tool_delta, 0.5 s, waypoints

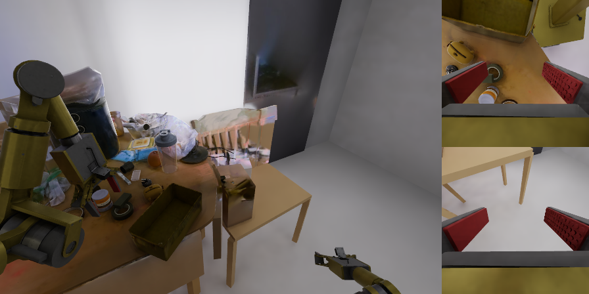R 436 822 499, 4 69 72, 100 -4 -2, 83. L -318 448 423, 17 99 -3, -19 0 -98, 83. Base. Head 0 32. Camera 587, 0 52 85, 100 0 0

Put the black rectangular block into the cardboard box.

R500500500500500500500 L500500500 B522510475
